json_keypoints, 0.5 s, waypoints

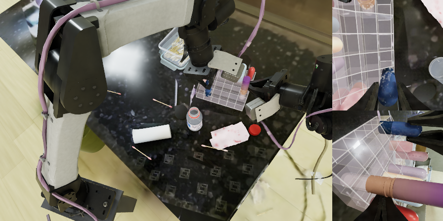R 394 -63 68, 39 84 -39, 19 34 92, 0. L 373 45 82, -9 -24 -97, -99 15 5, 19. Camera 52 -1 554, 39 26 -88, 28 -95 -15
{"right": {"points": [347.2, -163.0, 113.8, 391.8, -65.9, 58.3, 395.6, -59.2, 76.7]}, "left": {"points": [383.6, 73.5, 198.5, 353.7, 47.7, 83.5, 392.3, 41.6, 81.5]}}

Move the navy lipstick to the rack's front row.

{"right": {"points": [340.0, -167.8, 97.5, 383.4, -75.6, 33.4, 389.2, -68.2, 51.0]}, "left": {"points": [383.9, 72.9, 184.9, 362.7, 45.9, 69.2, 388.1, 41.9, 68.3]}}
